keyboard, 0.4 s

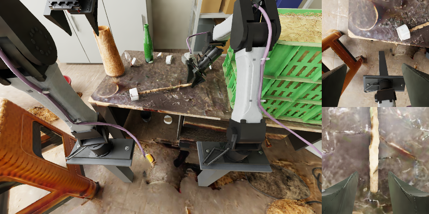R 149 444 547, -67 71 -22, -32 -1 95, 46. L -254 147 456, 0 88 47, 100 1 -3, 87. Camera 917, -2 76 65, 100 2 0

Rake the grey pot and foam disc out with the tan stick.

R> a1 s1 x45
